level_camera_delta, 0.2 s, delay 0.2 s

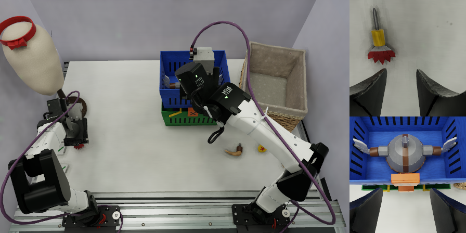R 71 618 505, 1 47 88, 100 -1 0, 63. L -381 885 436, -2 91 42, 99 -3 11, 40. Camera 941, 0 85 53, 100 0 0

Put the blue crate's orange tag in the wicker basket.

R500500500500500500499 L482502512499498504499
